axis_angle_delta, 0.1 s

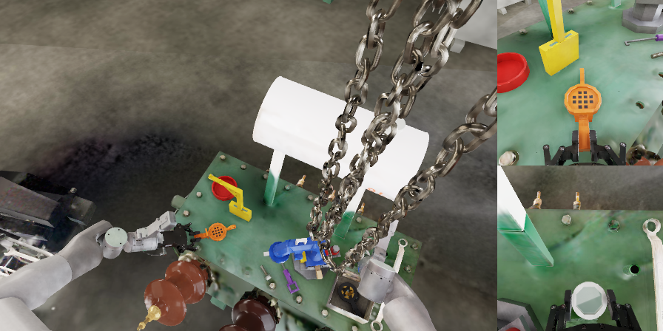R 581 -174 64, 54 3 -84, 1 -100 -2, 45. L 430 320 16, 59 -64 -50, -73 -68 1, 14. Camera 149 0 1107, 47 22 -86, 43 -90 0

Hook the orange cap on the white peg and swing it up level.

right position: -1.5 1.1 2.5; rotation: 0.27 -0.47 0.84 6.1; gripper: 0.0
left position: 0.0 0.0 0.0; rotation: -0.54 -0.08 -0.84 0.1; gripper: 0.0
